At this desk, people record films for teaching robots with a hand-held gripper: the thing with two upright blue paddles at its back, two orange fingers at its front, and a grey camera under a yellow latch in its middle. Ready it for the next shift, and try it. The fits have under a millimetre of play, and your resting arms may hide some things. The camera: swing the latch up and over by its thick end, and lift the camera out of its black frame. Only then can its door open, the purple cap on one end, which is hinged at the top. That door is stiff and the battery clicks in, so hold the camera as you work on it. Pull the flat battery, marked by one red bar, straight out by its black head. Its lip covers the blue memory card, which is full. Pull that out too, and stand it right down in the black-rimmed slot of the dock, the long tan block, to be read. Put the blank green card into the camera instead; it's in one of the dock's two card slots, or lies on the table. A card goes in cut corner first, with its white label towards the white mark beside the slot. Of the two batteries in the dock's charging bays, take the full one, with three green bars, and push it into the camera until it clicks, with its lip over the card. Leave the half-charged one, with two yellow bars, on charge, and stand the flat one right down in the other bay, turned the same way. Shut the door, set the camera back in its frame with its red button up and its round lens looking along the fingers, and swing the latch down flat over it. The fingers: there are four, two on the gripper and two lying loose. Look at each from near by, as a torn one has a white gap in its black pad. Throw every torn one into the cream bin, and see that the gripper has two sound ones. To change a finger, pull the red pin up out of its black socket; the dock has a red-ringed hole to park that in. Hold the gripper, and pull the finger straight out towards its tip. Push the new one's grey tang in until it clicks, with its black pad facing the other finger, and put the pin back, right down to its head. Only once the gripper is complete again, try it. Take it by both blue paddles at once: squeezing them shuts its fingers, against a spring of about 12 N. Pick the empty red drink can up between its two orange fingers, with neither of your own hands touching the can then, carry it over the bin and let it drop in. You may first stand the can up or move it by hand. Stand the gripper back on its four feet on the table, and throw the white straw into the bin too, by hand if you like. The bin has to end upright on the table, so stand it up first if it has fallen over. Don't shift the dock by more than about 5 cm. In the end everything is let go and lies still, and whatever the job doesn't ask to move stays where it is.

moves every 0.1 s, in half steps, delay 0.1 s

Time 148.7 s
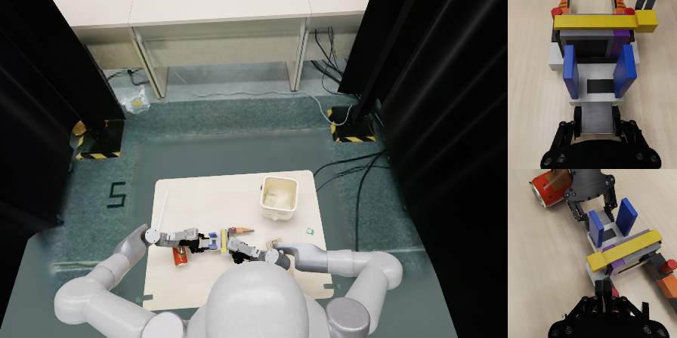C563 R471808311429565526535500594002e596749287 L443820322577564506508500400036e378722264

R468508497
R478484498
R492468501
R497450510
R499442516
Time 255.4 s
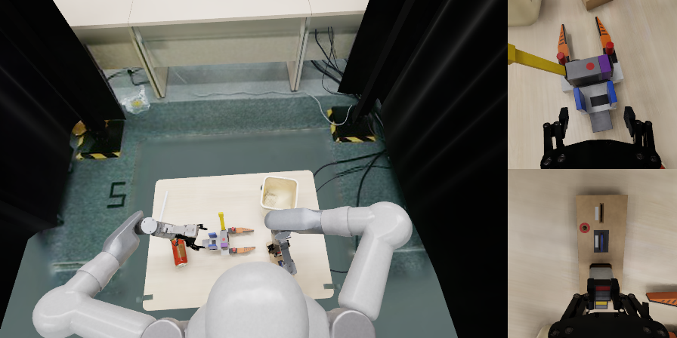C563 R523805309505598483404500471020e584696307 L443798322571570502494509401068e374709257

L492518497489484489500
L498514498496492496500
L504512500498496498500
L508510499496496496500
L508510501496496496500
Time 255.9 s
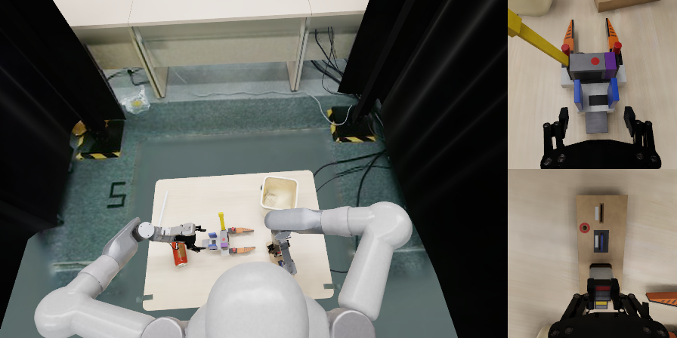C563 R523805309505598483404500471020e584696307 L443802322575566506506502400068e374712257

L506510501
L506510501498496498500
L506508501
L502504500
hold
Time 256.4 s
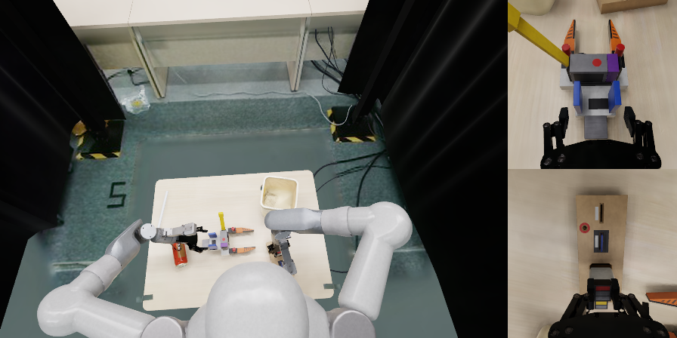C563 R523805309505598483404500471020e584696307 L444804322576564507509500400068e375713258

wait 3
R500508498
R500512498498500500490
R500510498
R502508498
R502508498
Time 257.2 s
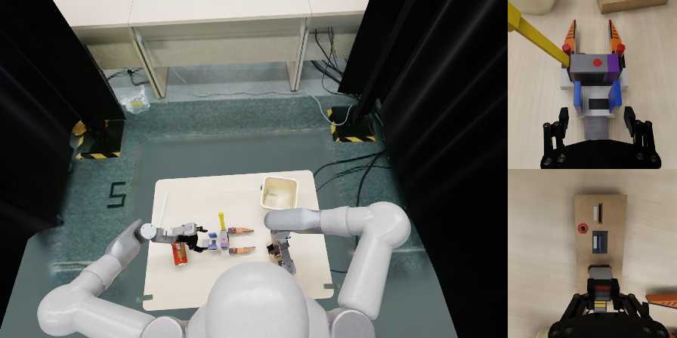C563 R522807309505598483404500471020e584697308 L444804322576564507509500400068e375713259

R502508500
R502508500
R504512500
R504514500
R502510498
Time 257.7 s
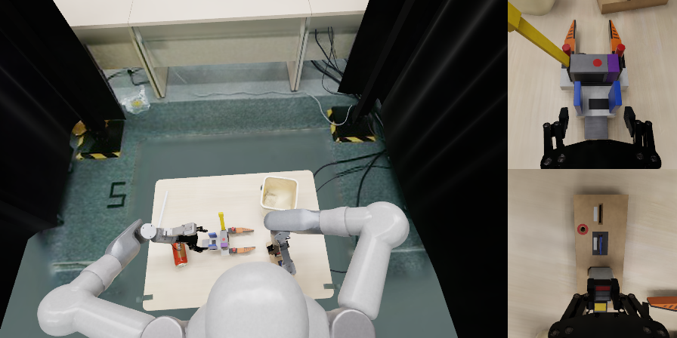C563 R522809309505598483404500471020e583698308 L444804322576564507509500400068e375713259

R502504498
hold
hold
R502510498
R502516498
R502512498
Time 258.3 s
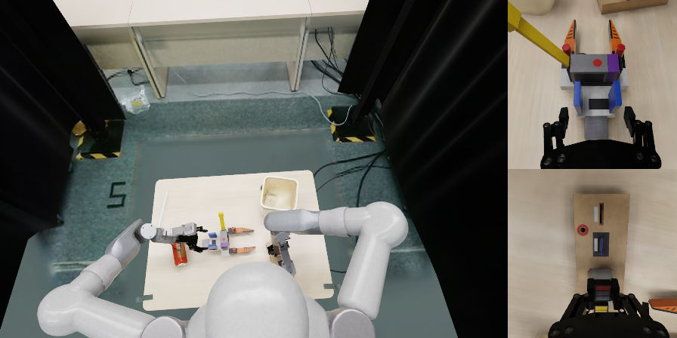C563 R522810309505598483404500471020e583699308 L444804322576564507509500400068e375713259

R500510500
R500514500
R502514498
R502510498e506518501
R502508498e506518499
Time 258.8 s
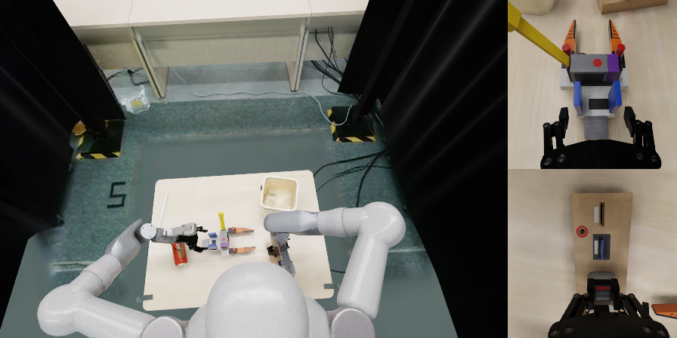C563 R522813309505598483404500471020e582701309 L444804322576564507509500400068e375713259

R500510498
R502506500500500500514
R502502500500500500513
R500500500500500500511
hold
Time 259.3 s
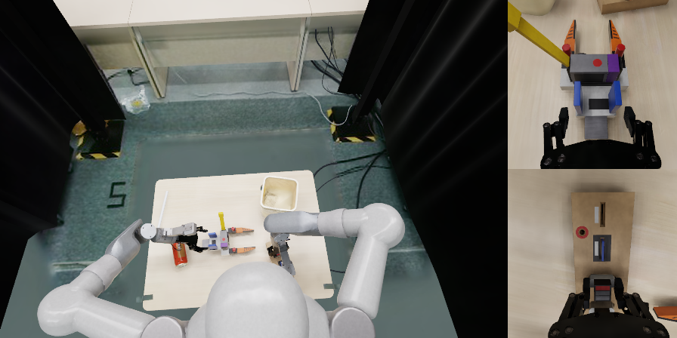C563 R522814309505598483404500471030e583703309 L444804322576564507509500400068e375713259

hold
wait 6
R498474500498502500500
R496446500498504500500
R479452510495518508500
R465470511491530513500
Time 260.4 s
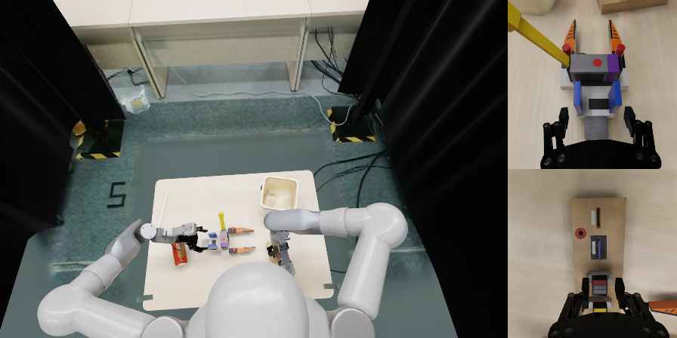C563 R521809308504598480403498475032e584701308 L444804322576564507509500400068e375713259

R461484512489534515474
R461490510487534515474
R463494509487536513484
R461494508487536513500
R461492508487534515500
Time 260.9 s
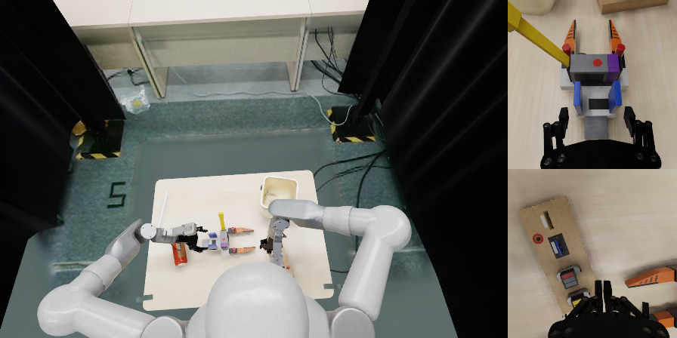C563 R511804310484594470401485506002e587703307 L444804322576564507509500400068e375713259

R461492510487534513500
R463492511485534513500
R463492513487534513500
R466492517487536509500
R466492517485536509500
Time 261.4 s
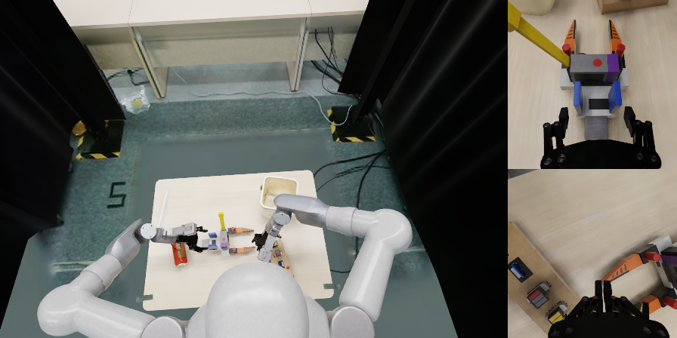C563 R500802312463587467411477538002e589707306 L444804322576564507509500400068e375713259

R468492521485536509500
R470492521487536507500
R470492525487536505500
R471492525486536505500
R473492528486536505500
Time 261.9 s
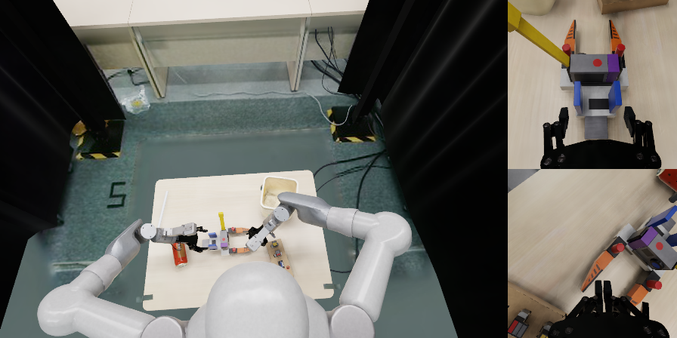C563 R491799317447579470430479568002e591711305 L444804322576564507509500400068e375713259

R473490528486536505500
R473490528486536505500
R473492528486536503500
R473492530486536503500
R473490532487536505500
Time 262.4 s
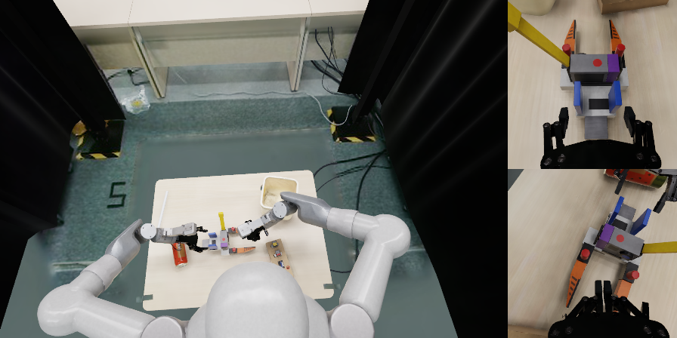C563 R484796324436574480457488590002e591714305 L444804322576564507509500400068e375713259

R475490536489538505500
R477490536489538505500
R478490540491536505500
R480490542491536505500
R481490548493538505500
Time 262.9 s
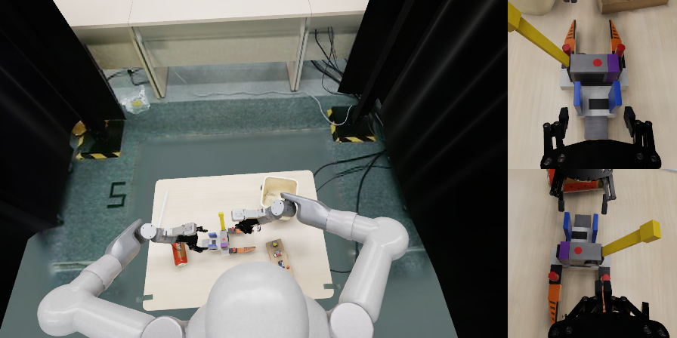C563 R477793335428569497491495600002e591718304 L444804322576564507509500400068e375713259

R483490549495536506500
R490494525498520504500
R490494521498516502500
R489494527498520502500
R489494527500518504500
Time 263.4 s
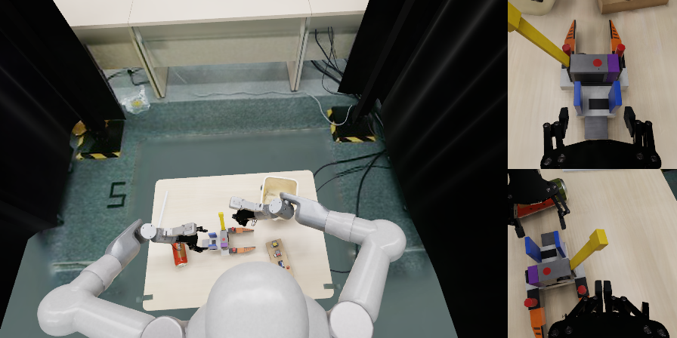C563 R474791345427567513517499599002e591721304 L444804322576564507509500400068e375713259

R492496521500516502500
R495498512498508500500
R495498508498506502500
R497498512500508502500e498514498
R497500512500508500500
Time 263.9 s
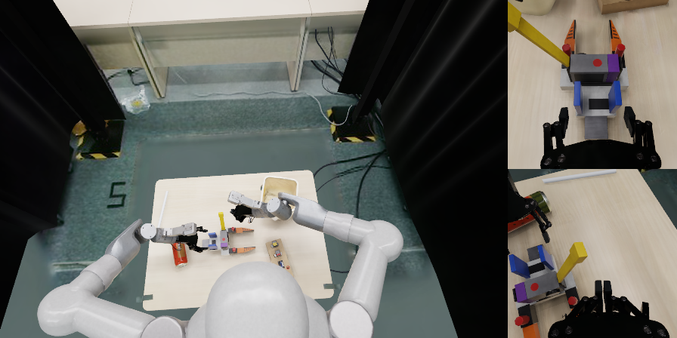C563 R473790349427565521527500596002e590724304 L444804322576564507509500400068e375713259

R497500512500508500500
R495498512500508502500
R495498512498508502500
R497500508
hold
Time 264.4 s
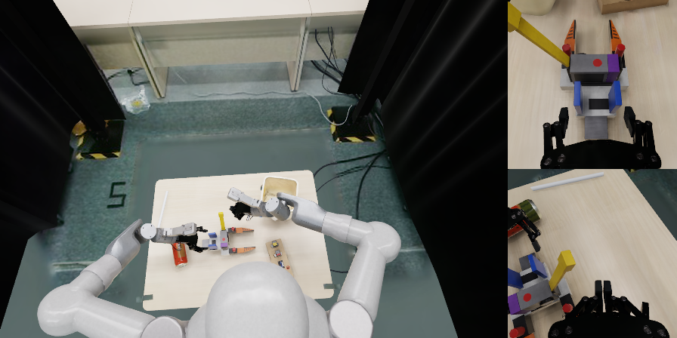C563 R472789353428564525534501594002e589726304 L444804322576564507509500400068e375713259

hold
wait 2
R476500498
R454500496
R448488473500498498500
R460478456
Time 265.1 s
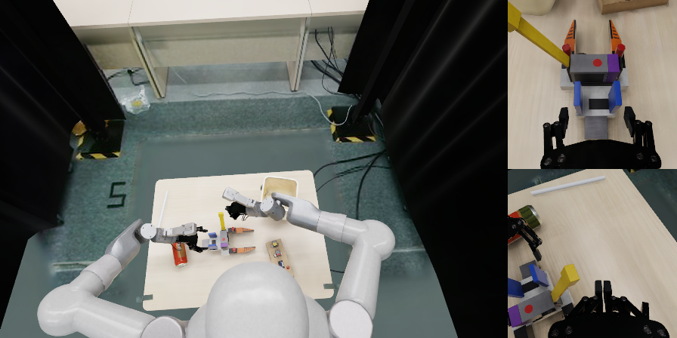C563 R466789352429565526535501594002e586727305 L444804322576564507509500400068e375713259

R478472440
R494472431
R505482444
R507494444
R508500434
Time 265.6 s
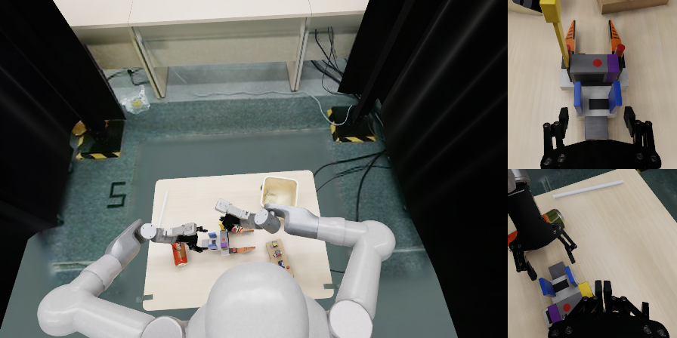C563 R463784338429565526534500594002e587727304 L444804322576564507509500400068e375713259

R506502440
R505514444
R508526438
R507526442
R505534448
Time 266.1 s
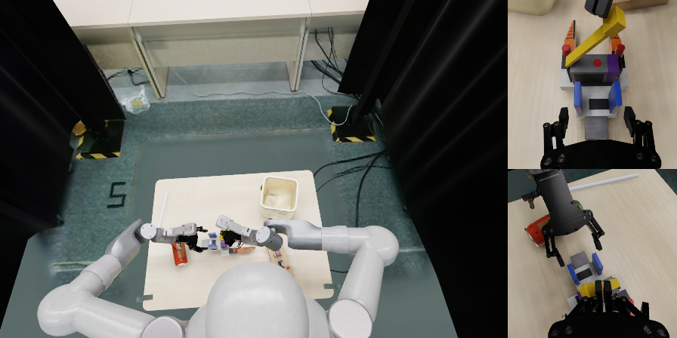C563 R464786324429565526534500594002e590731301 L444804322576564507509500400068e375713259

R505546450
R504544454e503532484
R501542464e499532486
R499546468
R498542474
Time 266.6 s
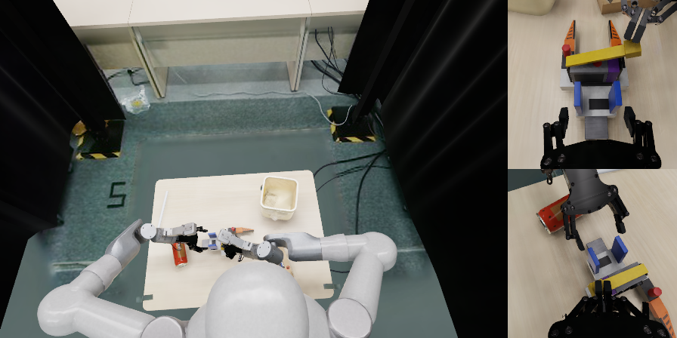C563 R464795314428565526534500594002e590738298 L444804322576564507509500400068e375713259

R500532484
R499524494
R499524494
R514496495
R532470499
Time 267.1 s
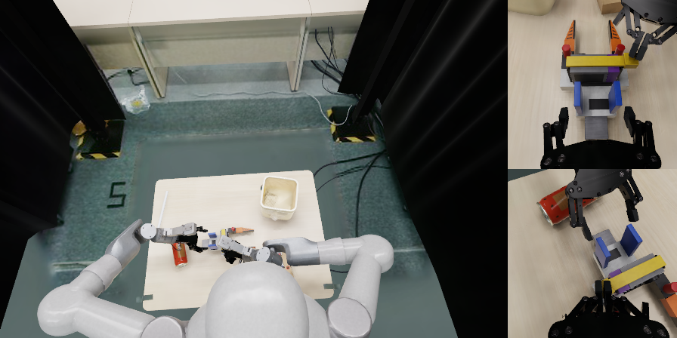C563 R464802311429565525534501594002e590741297 L444804322576564507509500400068e375713259

R534470505
R525482508
R520492504
R516494503
R514494503
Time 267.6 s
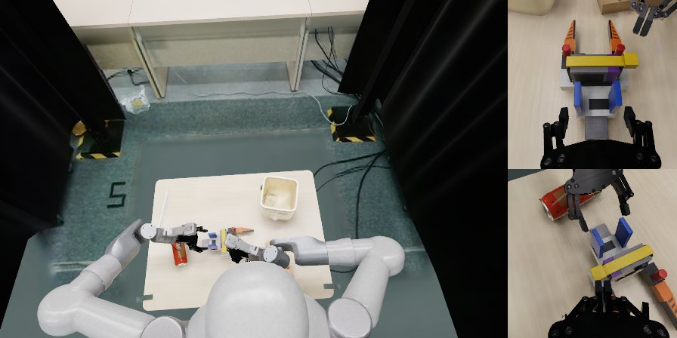C563 R471798311429565525534501594002e595737295 L444804322576564507509500400068e375713259

R514494503
R514494503
R512494503
R506496503
hold
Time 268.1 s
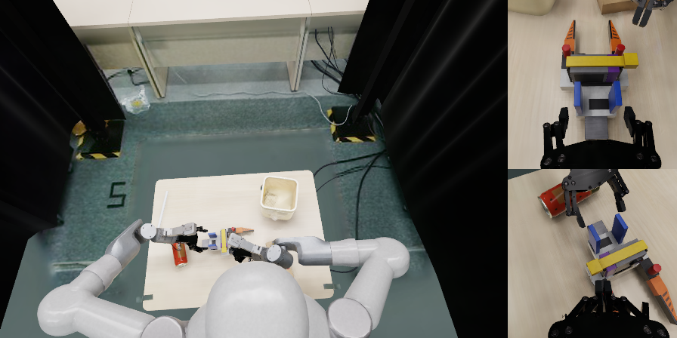C563 R473797311429565525534501594002e599735294 L444804322576564507509500400068e375713259

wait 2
R520490518 L512512499
R541482536 L524522498
R555478551502502500538 L524522496
R555476551502502500538 L519520494
R557478552502502500527 L516518496
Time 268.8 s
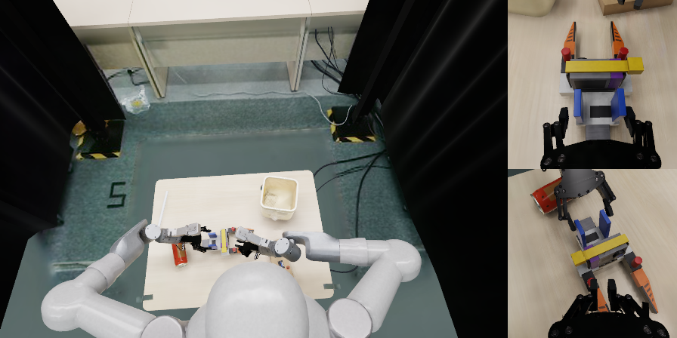C563 R481793317428565524533502594023e605730291 L448807323577564507509500400068e376714261

R540484540502502500508 L511512495
R545488534 L510512497
R556486529 L512514499
R571486539 L514516497
R550490529 L508512497
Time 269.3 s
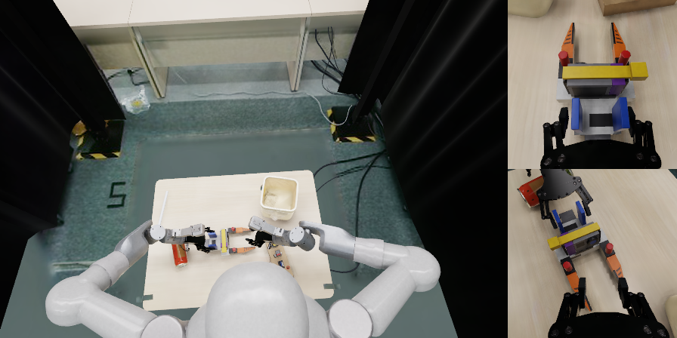C563 R494790325428565524533502594040e613723284 L452810323577564507509500400068e377715264

R550494521 L502506496
R561496512 L498504498
R577498517 L498504498
R553498513 L500504498
R554502507 L500502496
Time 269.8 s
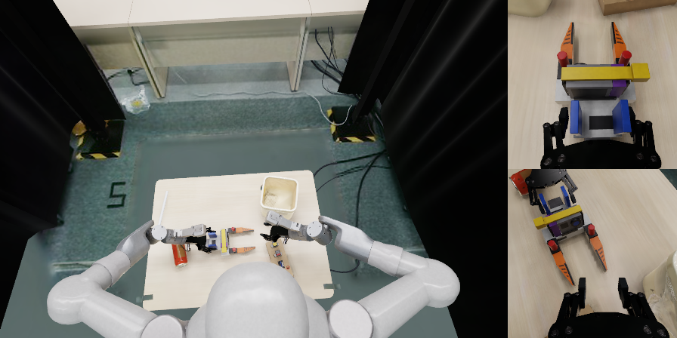C563 R508788330428565525533501594040e620718275 L452811323577564507509500400068e377715264

R564504498
R579508497
R554506501
R551510493
R554510483
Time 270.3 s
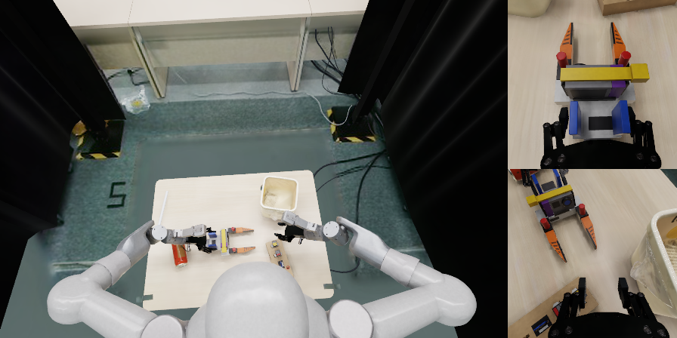C563 R522789329428565525533501594040e625714265 L452811323577564507509500400068e377715264

R558514481
R546512484
R531510489
R525510490
R523508490
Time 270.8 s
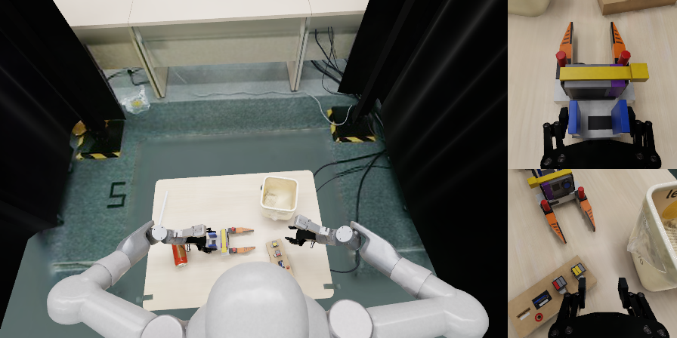C563 R533791326428565525534501594040e628712256 L452811323577564507509500400068e377715264

R523508490
R519508492
R515508493
R515506493
R515506493
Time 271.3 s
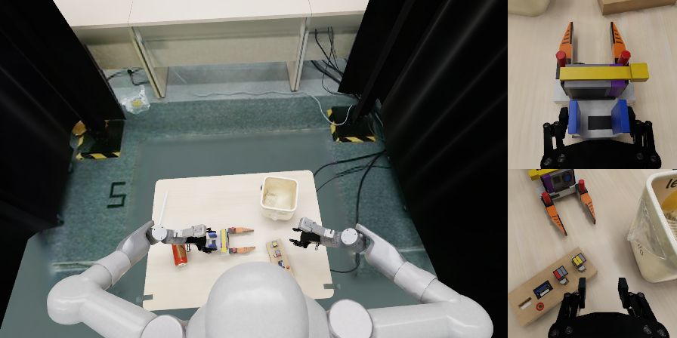C563 R537792324428565525534501594040e629711253 L452811323577564507509500400068e377715264

R515506493
R511506495
R506504497
R504504498
R502504498
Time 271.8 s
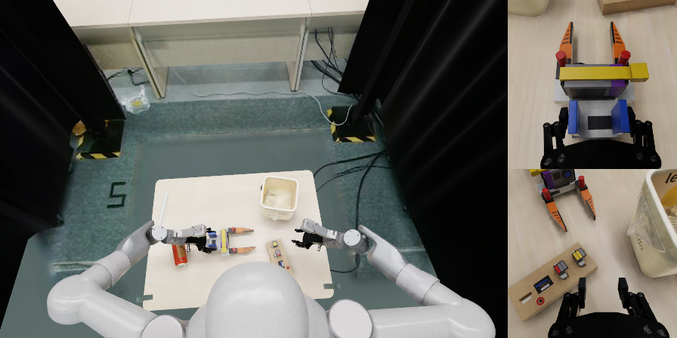C563 R539792323428565525534501594040e629711251 L452811323577564507509500400068e377715264

R502504498
hold
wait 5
L500500500500500500481
L500500500500500500481
L500500500500500500487
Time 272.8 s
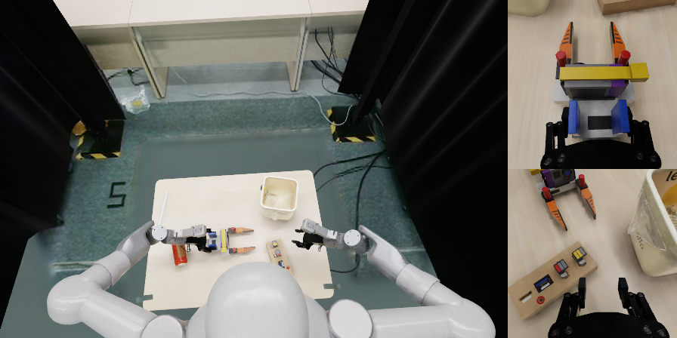C563 R539792323428565525534501594040e629711251 L452811323577564507509500400059e377715264

L500502500498500500494
L500502500498500500494
L500500500500500500494
L500478500502502502505
L498454500504504504500
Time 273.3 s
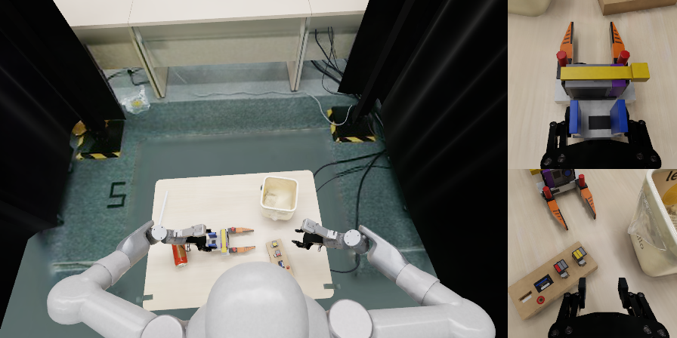C563 R539793323428565525534501594040e629711251 L452811322576564506509499400056e377715264

L493436509513510509500
L490430519521518516500
L486434523522522518500
L482442524524524518500
L471446527522526518500
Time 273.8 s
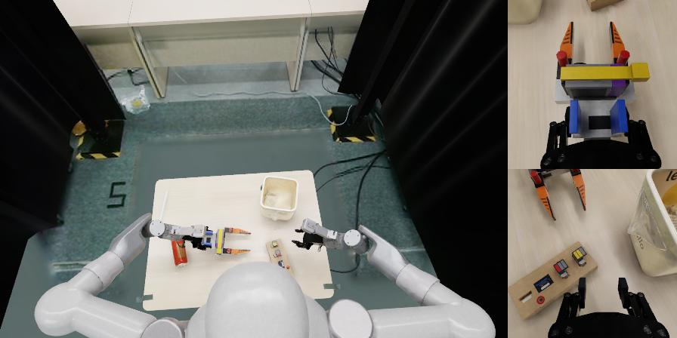C563 R539793323428565525534501594040e629711251 L448799322567574503493510401056e375709259

L467444529518526518500
L459444534518528518500e500490500
L454446538518530520500e502490504
L452448538516528518500
L450448536516528518500
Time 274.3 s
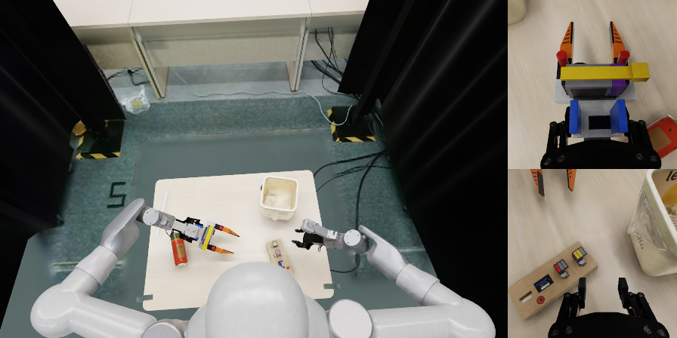C563 R539793323428565525534501594040e629711251 L437789327552585498465520408056e375705259

L450446540516528520500
L450446538516530520500
L452444538516530518500
L450446538514528517500
L450446538516530520500e512462517
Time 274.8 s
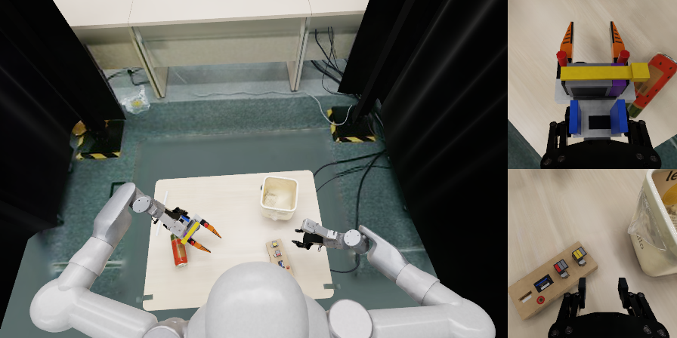C563 R539793323428565525534501594040e629711251 L422778333535593496438520424056e376700262

L450448538516530520500e515456515
L453452534514530519500
L457460530512530519500
L478476520507518511500
L484482519507518511500e515468511
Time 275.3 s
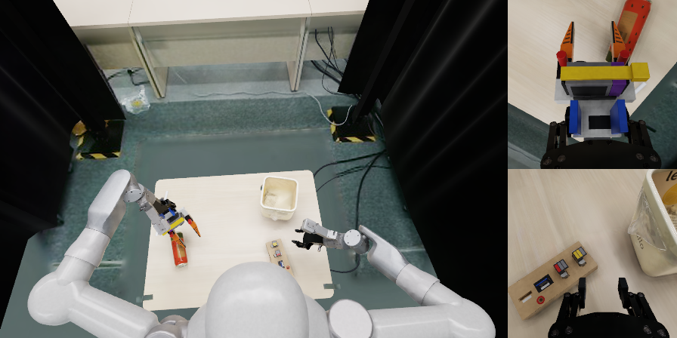C563 R539793323428565525534501594040e629711251 L410769340518598498418514445056e379693265

L478486518506528517500e519462516
L474490516506532523500
L485500515504532520500
L498508504501520512500
L508510499502508504500e506486503
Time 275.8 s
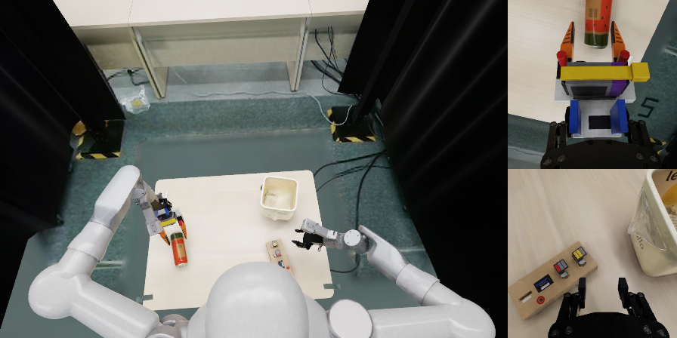C563 R539793323428565525534501594040e629711251 L404769342503600499406502467056e382689268

L506508497502504500500e504486498
L500502496502504502500
L502502498502504502500
L504504496502504502500
L502506496
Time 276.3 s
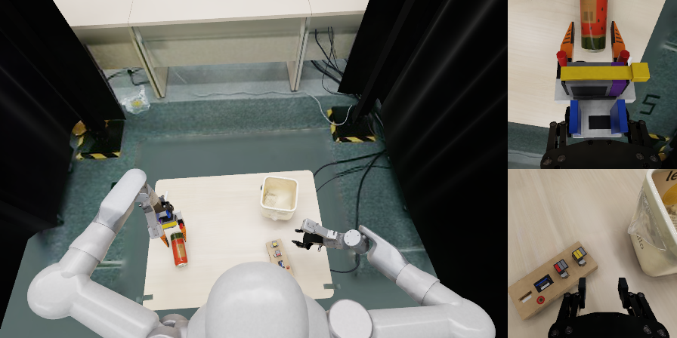C563 R539793323428565525534501594040e629711251 L405772340500600499404500471056e382688268

hold
L502498502
L504494504
L504494504
L504496504
L504496504
L502494504
L502494504
L504496504
L504496504
L502494504
L502494504
L502494504
L501510494
L499524486
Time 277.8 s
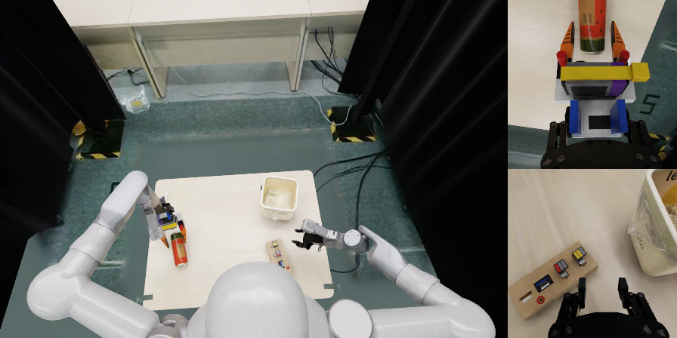C563 R539793323428565525534501594040e629711251 L405773340500600499404500471056e382689268

L502534476
L506534474
L511532473
L509532473
L506522480
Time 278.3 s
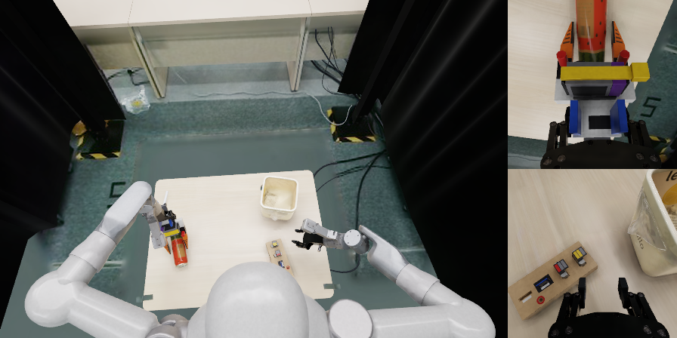C563 R539793323428565525534501594040e629711251 L406781334500600500404500471056e379692264

L503514488
L502506496500498500490
hold
L500500498500500500460
L500500498500500500460
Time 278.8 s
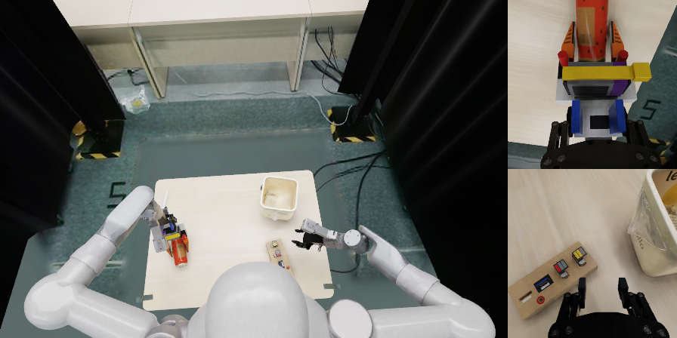C563 R539793323428565525534501594040e629711251 L406784332500600500404500471047e378693263

L500500500500500500460
L500500500500500500464
L500500500500500500464
L500500500500500500464
L502476500
L504452502500498498490
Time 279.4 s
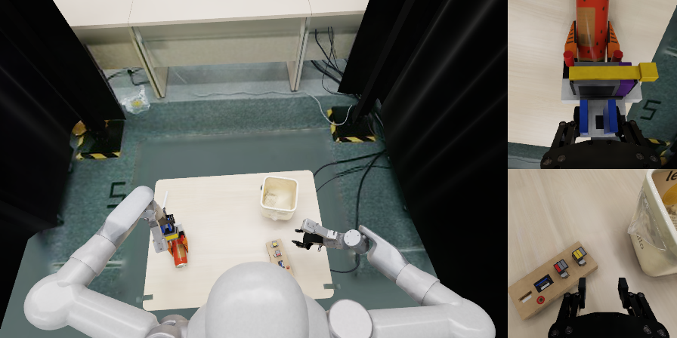C563 R539793323428565525534501594040e629711251 L406783332500600499404500471036e378693263

L521432512503490492490
L536426519503482488490
L552434527504476482490
L559442530504472480490
L563448530502470478490
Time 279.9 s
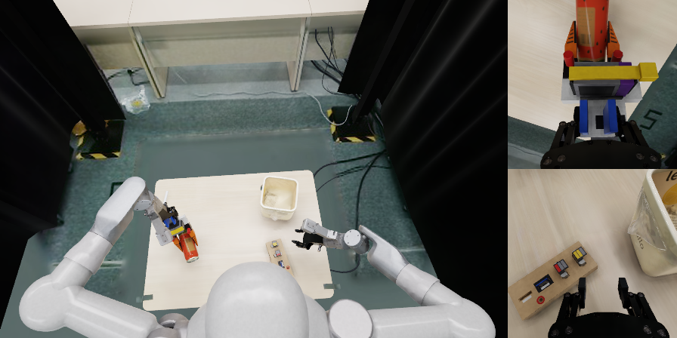C563 R539793323428565525534501594040e629711251 L415769334512599500411510456036e379688262

L565448530502470478490
L561454530502472480490
L562458528502474480490
L540472520501482486490
L542474520499482486490
